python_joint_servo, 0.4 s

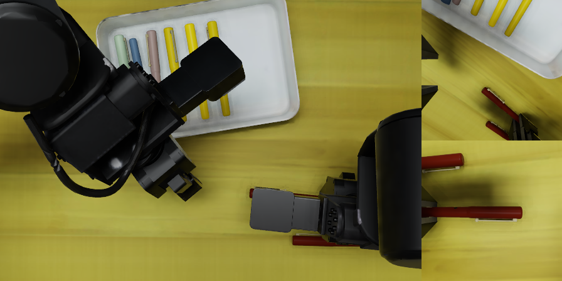R joints -81 -40 122 -124 -78 61 -20, 224 -160 15, 0 0 -100, 100 -9 0, 12. L joints -78 35 -99 -100 126 66 27, 266 49 107, -31 -25 -92, -70 -59 40, 32. Camera 300 2 698, 2 2 -100, 0 -100 -2
right.servo_j([-1.411, -0.695, 2.134, -2.160, -1.355, 1.071, -0.350])
right.gripper.move(0.012)
left.servo_j([-1.362, 0.608, -1.736, -1.747, 2.192, 1.155, 0.476])
left.gripper.move(0.032)

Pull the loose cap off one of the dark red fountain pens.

right.gripper.move(0.000)
left.servo_j([-1.347, 0.598, -1.700, -1.755, 2.017, 1.253, 0.280])
